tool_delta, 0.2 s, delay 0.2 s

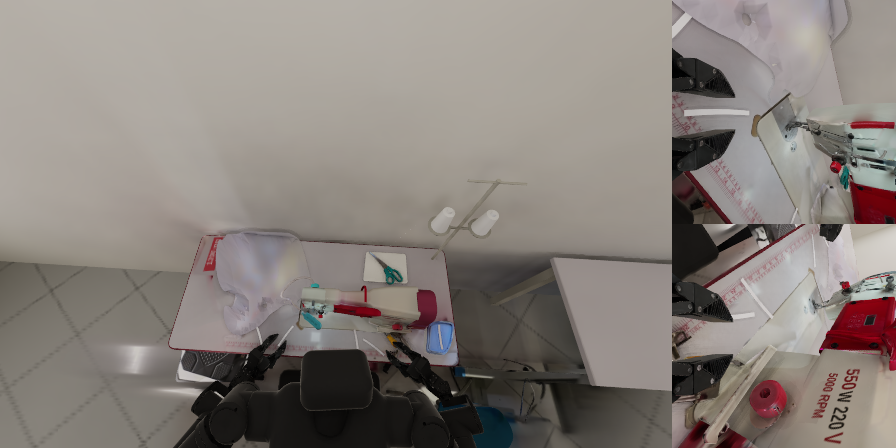R 256 1258 115, -59 54 60, 71 0 70, 39. L -209 1274 144, 48 54 69, 82 0 -57, 40. Camera 1325, 2 88 48, 100 -2 0

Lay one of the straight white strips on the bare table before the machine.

R502466534515500490501 L500500500500500500501
